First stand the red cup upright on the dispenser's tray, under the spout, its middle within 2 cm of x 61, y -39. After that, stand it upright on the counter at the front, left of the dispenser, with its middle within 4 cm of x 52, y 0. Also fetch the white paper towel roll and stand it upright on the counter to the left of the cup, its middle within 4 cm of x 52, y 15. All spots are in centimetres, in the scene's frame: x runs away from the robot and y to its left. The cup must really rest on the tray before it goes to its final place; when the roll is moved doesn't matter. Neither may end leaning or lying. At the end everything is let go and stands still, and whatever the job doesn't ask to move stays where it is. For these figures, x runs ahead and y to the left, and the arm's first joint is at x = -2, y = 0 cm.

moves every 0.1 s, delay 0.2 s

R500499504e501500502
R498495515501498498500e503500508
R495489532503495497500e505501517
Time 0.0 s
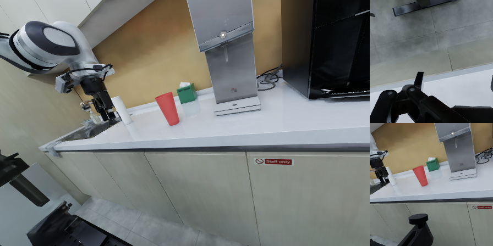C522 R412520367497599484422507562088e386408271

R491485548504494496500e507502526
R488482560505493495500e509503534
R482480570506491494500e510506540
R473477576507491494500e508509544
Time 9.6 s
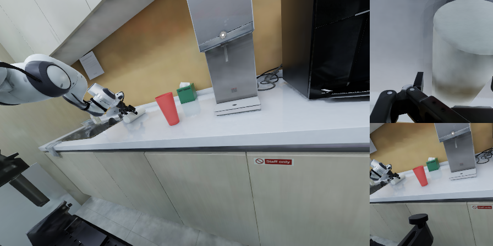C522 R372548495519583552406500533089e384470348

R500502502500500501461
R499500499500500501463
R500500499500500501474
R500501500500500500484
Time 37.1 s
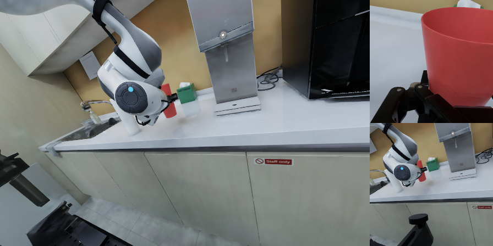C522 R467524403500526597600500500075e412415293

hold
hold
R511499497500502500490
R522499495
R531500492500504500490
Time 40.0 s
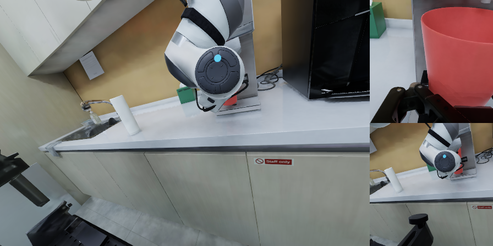C522 R537524384529525592595500470075e435429298

R504503499500501500490
R503505499
R505506499
R506506499
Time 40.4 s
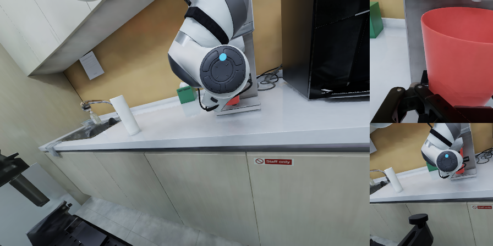C522 R540526384530525592595500469075e437430298

R505502499
R502501499
hold
hold
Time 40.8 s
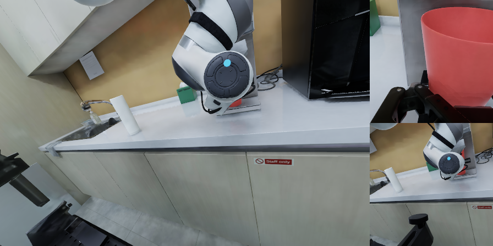C522 R541527383530525592595500469075e438431299

hold
R500499499500501500514
R500500500500501500513
R499500500500500500513
R499500500499500500505
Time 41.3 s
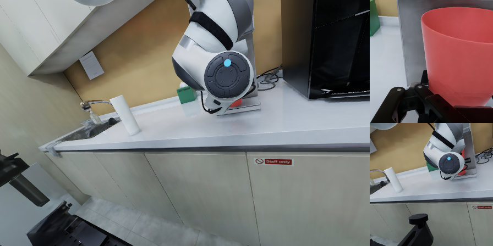C522 R541527383531525592595500468084e438431299

hold
hold
hold
hold
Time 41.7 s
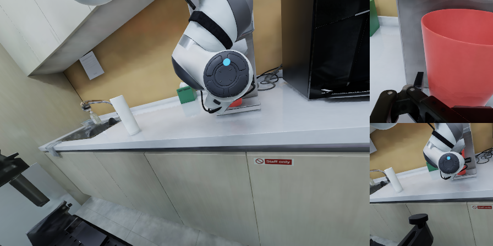C522 R541527383531525592595499468088e438431299

hold
hold
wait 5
R500500500500500500477
R500500500500500500477
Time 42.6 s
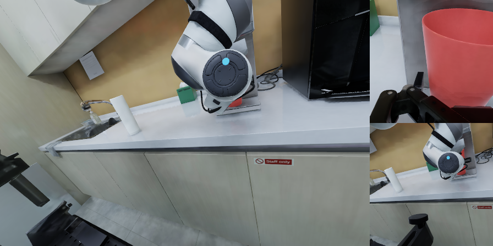C522 R541527383531526591595499468088e438431299

R500500500500500500480
R500500500500500500490
R500500500500500500490
R500500500500500500490
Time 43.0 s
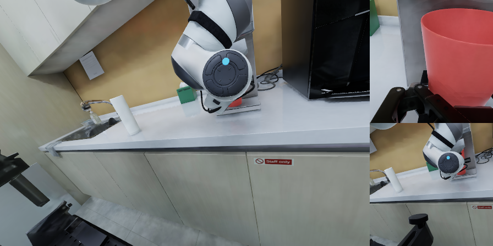C522 R541527383531526591595499468075e437431299

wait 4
R500495500
R500490500
R500491500
R499497500
hold
hold
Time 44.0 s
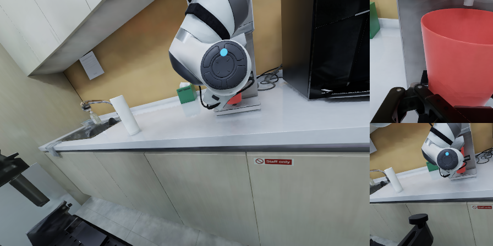C522 R541524383531526591595500468075e436430298

hold
hold
R490500502501499500490
R478500504501498500490
R466500505500497500490
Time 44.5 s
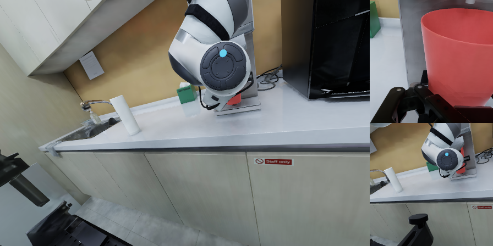C522 R540524384530526592595500469075e435429298

R463498504500497500490
R463498504500497500490
R464500504500497500490
R464499505
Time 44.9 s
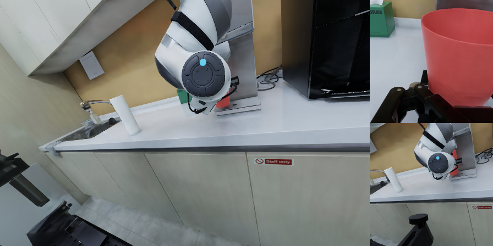C522 R528524386527526593596500473075e431425297

R464499505500497500490
R464500504500497500490
R465500504500497500490
R464499504500497500490
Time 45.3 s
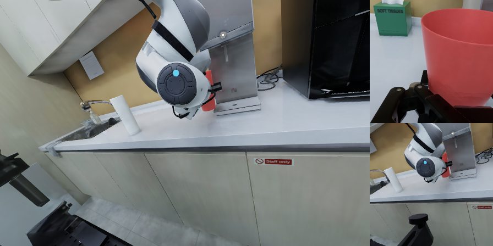C522 R513525388522526594597500477075e426421295

R463499505500497500490
R464499504500497500490
R465500504500497499490
R464500504
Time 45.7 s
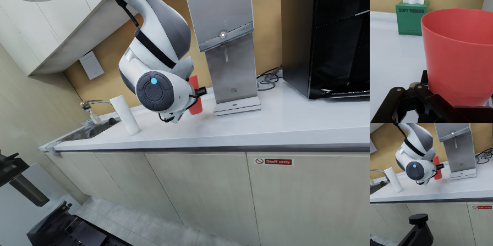C522 R497525390517526595598500482075e419417293

R464499505500498500490
R464499505500497500490
R465499505500497500490
R465500504500497500490
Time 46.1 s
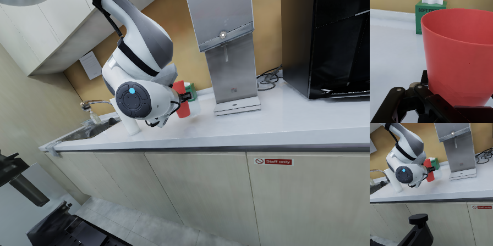C522 R482525393513526596599500486075e414415291

R463500504500497500490
R465499504500497500490
R465499504500497500490
R464500504
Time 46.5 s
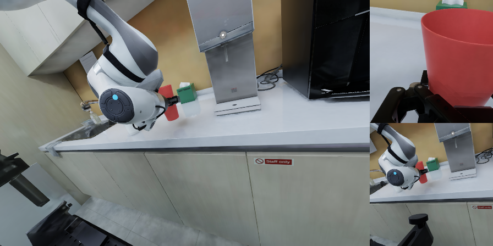C522 R469525395509526596600500490075e409413289

R465500505500498499490
R464502505500497499490
R468503504500497500490
R480502502
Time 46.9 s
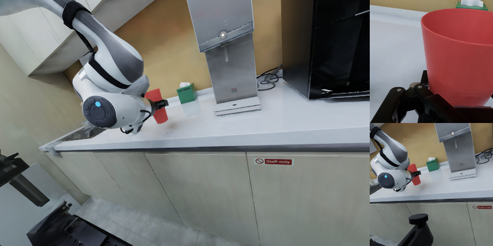C522 R454525397505526597600500495075e405411288

R485504501500499500490
R486507501
R484510502500498500490
R488508502
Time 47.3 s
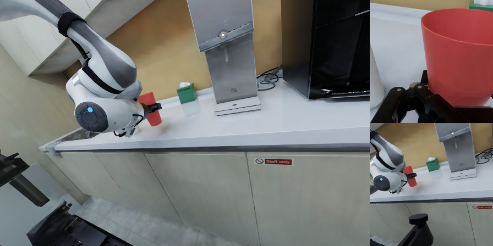C522 R445527398502526597600500497075e403411288

R494507501
R496507501
R497509501
R498508501
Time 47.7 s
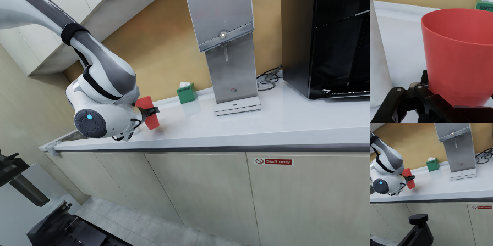C522 R441530399501526597600500499075e404412290

R498507501
R498507500
R498506500
R499503501
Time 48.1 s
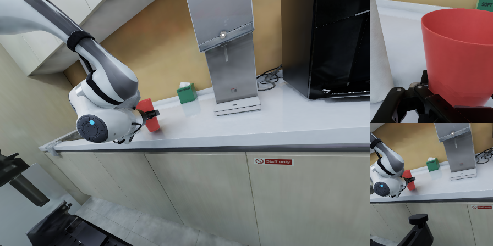C522 R441533399501526597600500499075e405413292

hold
hold
hold
hold
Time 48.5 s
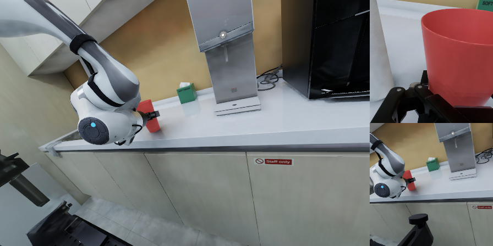C522 R441534399501526597600500499075e406413293

R499500499500500500514
R499500499500500500513
R500499498500500500513
R500498498500500500505
R500493491
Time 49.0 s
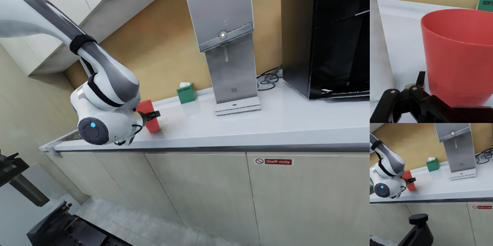C522 R440534399501526597600500499088e405413292

R499488484
R499482475
R499479472
R499478470
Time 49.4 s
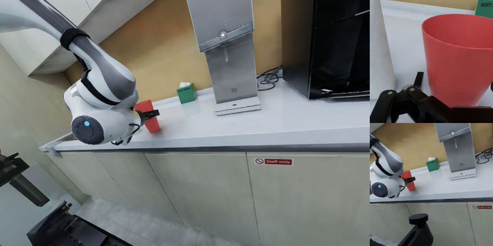C522 R440530394502526597600500498088e401411287

R499478470
R499481473
R499482475
R499490486
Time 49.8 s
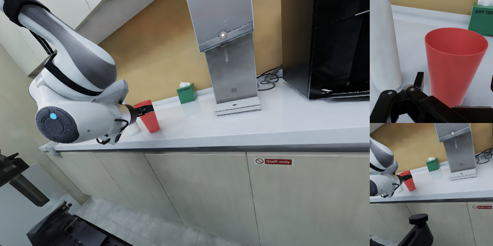C522 R440521382502525597600500498088e393408275

R499497494
R499502500
hold
hold
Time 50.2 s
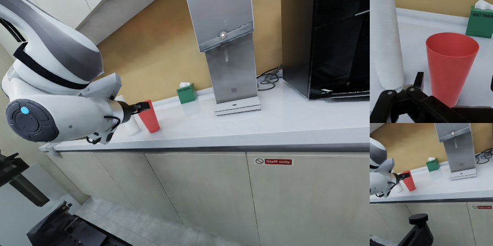C522 R440519379502526597600500498088e388407269

hold
hold
hold
hold
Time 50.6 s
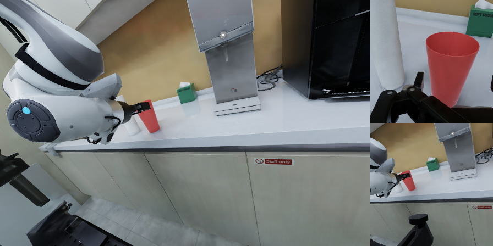C522 R440519379501526597600500498088e388407269

hold
hold
hold
hold
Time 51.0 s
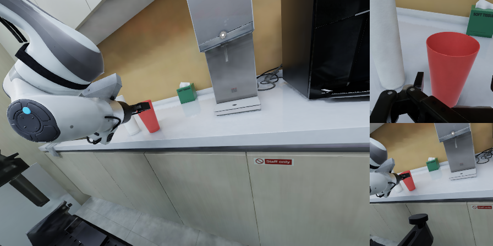C522 R440519379501526597600500499088e388407269

hold
hold
hold
hold
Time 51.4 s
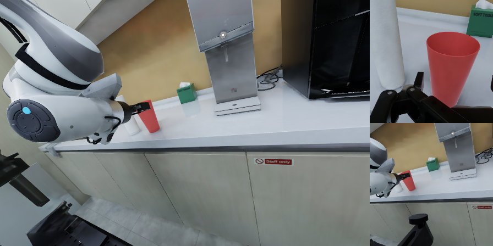C522 R440519379501526597600500499088e388407269

done
